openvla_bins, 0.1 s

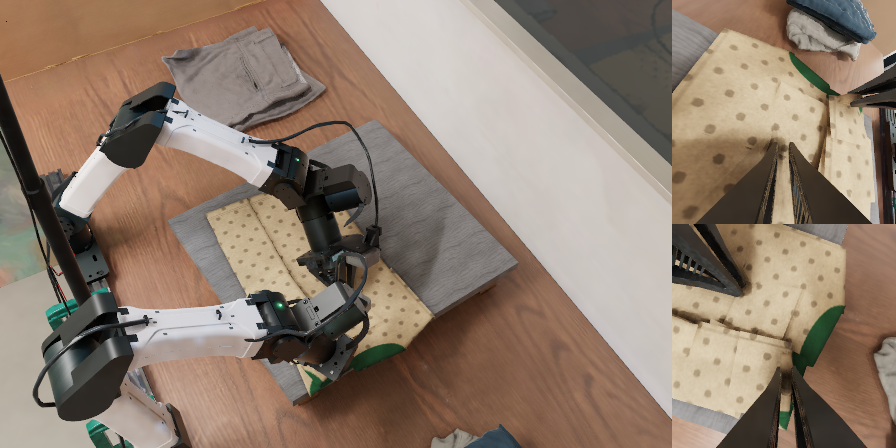R 2 201 1238, 31 25 92, 80 45 -39, 11. L 14 119 1327, 32 93 18, -60 34 -72, 12. Camera 1221, 0 -61 -79

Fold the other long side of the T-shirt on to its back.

127 126 126 136 137 120 0 128 128 128 128 128 128 32
